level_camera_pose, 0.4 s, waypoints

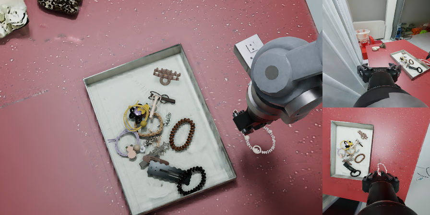R 168 960 268, 0 100 1, 89 0 45, 17. L -315 807 113, 0 59 81, 100 2 -1, 102. Camera 1021, 0 95 31, 100 0 0
R542740317500600501589500545017 L421702278500559581600502499102

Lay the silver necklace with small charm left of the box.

R532740317500600500595500533004
